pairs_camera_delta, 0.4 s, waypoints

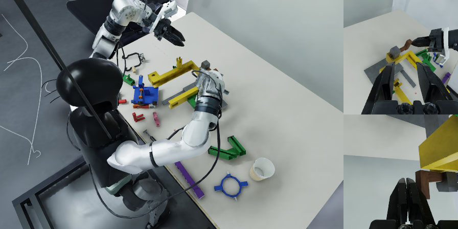R 169 -125 756, 40 -18 90, -82 -51 26, 0. L 34 -246 714, 84 46 30, -14 70 -70, 30. Camera 824, 0 -52 -85

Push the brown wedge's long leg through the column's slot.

R: position x=-7 y=-3 z=+9 rotation rx=+1.4 ry=-1.9 rz=-0.8 | L: position x=+0 y=+0 z=+0 grip=+1
